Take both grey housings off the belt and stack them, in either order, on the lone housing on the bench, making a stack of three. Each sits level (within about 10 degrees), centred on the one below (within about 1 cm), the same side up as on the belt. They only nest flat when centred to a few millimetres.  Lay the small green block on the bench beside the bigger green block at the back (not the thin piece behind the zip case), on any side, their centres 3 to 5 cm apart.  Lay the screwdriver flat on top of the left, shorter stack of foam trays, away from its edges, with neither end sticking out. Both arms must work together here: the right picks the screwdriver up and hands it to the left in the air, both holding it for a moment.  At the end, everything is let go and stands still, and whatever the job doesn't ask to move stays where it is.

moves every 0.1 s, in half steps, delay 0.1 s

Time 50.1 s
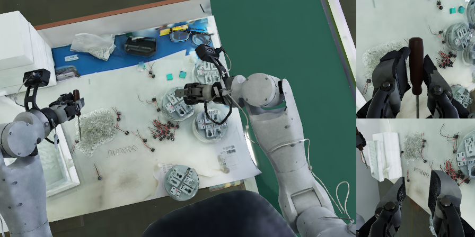C578 R503745320422561516563575519029e581735243 L429744312534577554590457504015e422720204

R604480523504508472500e592464534 L390522418478478535490e428464432
R557488512502504486500e574470525 L393522416480478536490e424452431
R526498505504500493500 L389526413477480539490
R502502499 L407522424481484532490
Re528484510 L418516436482484526490
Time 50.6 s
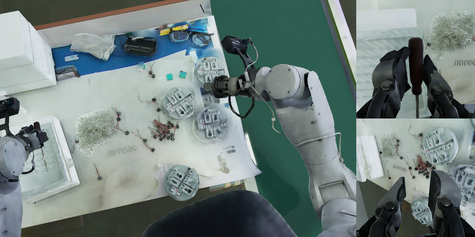C578 R520742323433571521574565517029e597730249 L402750291498591541595490528014e408713190

Re526486509 L454510464489490516490e469466477
R506502500 L486502490e478476488
L496496499
L497494503
L497496503
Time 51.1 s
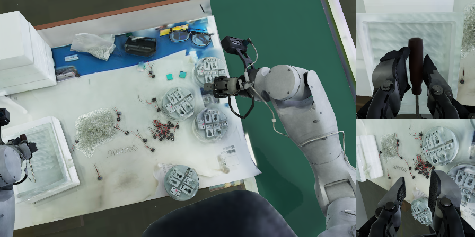C578 R520742323433571520574565518029e600728250 L395752285488593534594500533014e403708185

L498496501
L496498501
L496496501
L496498501
L496498501
L496498501
L496498501
L498498501
L498498501
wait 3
L494508500502496501490
L489516501502492499490
L492516498501494498490e488482492
L499516498e481476493
L497516497
L501518498
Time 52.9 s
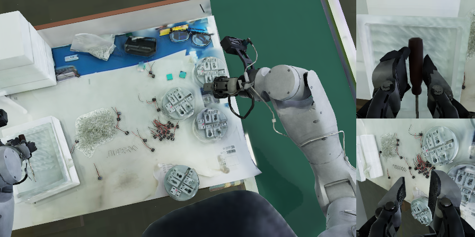C578 R520742323433572520574564518029e600728250 L393754285486592536593500537014e401706184

L502514501
L502516499e488484499
L502518499e486480498
L497510497
L501506498
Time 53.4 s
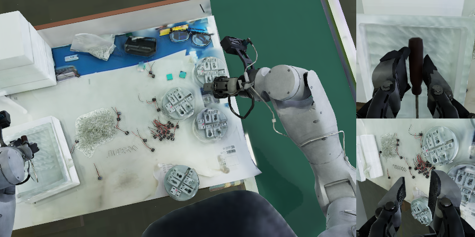C578 R520742323433572520574564518029e600728250 L393758285486593535593500537014e400704183

L500506500
L500504500500500500517
L501504498498500499517e494490500
L502504499498500499514e494490500
hold
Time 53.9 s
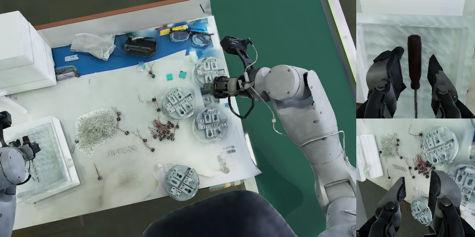C578 R520742323433572520574564518029e600728250 L393759285486593535593500537029e399703183

hold
hold
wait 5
L501468498504500501540
L503436497506500502540
L504410493526500511540
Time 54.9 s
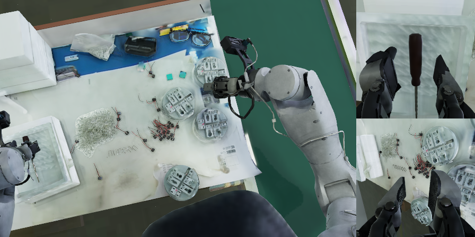C578 R520742323433572520574564518029e600728250 L393755284486592536593500537053e398701181

L508402488543500518528
L510422478539502517516
L510444478531502515506
L506474485517502507500
L507498491e498486485
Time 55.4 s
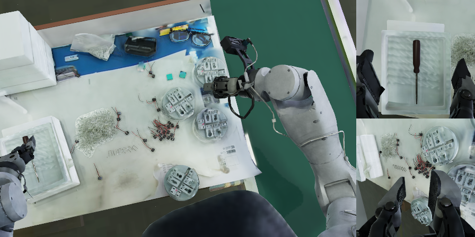C578 R520742323433572520574564518029e600728250 L394735282475574562593500538090e396694166

L503502497e496490499
hold
hold
hold
hold
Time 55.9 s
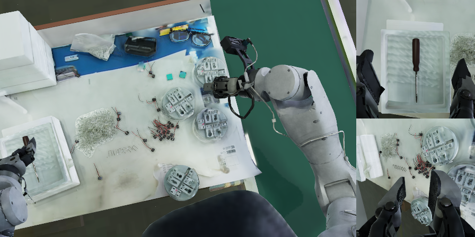C578 R520742323433572520574564518029e600728250 L394735281475574563593500537090e396692164

hold
hold
hold
hold
hold
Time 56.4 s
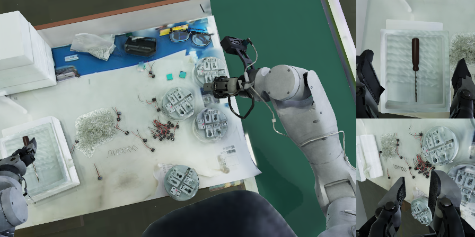C578 R520742323433572520574564518029e600728250 L395735281476574563593500537090e396692164

hold
hold
hold
hold
hold
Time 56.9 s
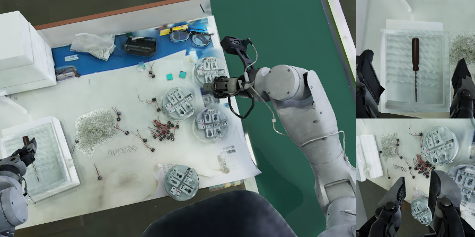C578 R520742323433572520574564518029e600728250 L395735281476574563593500537090e396692164

done
